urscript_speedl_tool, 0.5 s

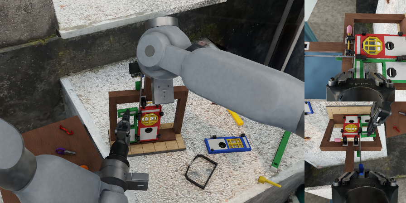R 10 539 667, -13 72 68, -98 0 -19, 12. L -24 702 667, 11 1 99, 1 100 -1, 23. Camera 869, 5 69 72, 100 -7 0

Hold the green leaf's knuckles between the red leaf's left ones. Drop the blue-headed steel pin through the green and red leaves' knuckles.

speedl(in_tool([0.012, 0.000, 0.013, 0.00, 0.00, 0.00]), a=5) # right
rq_move(255) # right
speedl(in_tool([0.000, 0.000, 0.000, 0.00, 0.00, 0.00]), a=5) # left
rq_move(255) # left
